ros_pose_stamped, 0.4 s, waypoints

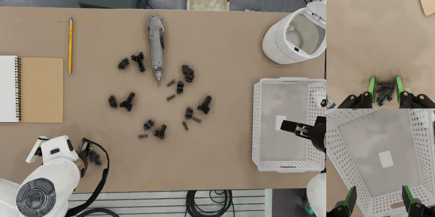R 461 -429 127, 0 0 -100, -30 -95 0, 83. L 373 202 12, 0 0 -100, 91 -42 0, 36. Camera 557 -4 803, -5 -6 -100, 0 -100 6
right_pose: {position: {x: 0.4615, y: -0.4286, z: 0.1274}, orientation: {x: -0.988, y: 0.153, z: 0.000, w: 0.002}}
right_gripper: {position: 0.0829}
left_pose: {position: {x: 0.3731, y: 0.2020, z: 0.0124}, orientation: {x: 0.843, y: 0.538, z: 0.001, w: 0.001}}
left_gripper: {position: 0.0356}

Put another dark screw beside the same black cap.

right_pose: {position: {x: 0.4616, y: -0.4288, z: 0.1272}, orientation: {x: -0.988, y: 0.153, z: 0.000, w: 0.001}}
right_gripper: {position: 0.0832}
left_pose: {position: {x: 0.3734, y: 0.2018, z: 0.0235}, orientation: {x: 0.843, y: 0.537, z: 0.001, w: 0.001}}
left_gripper: {position: 0.0000}
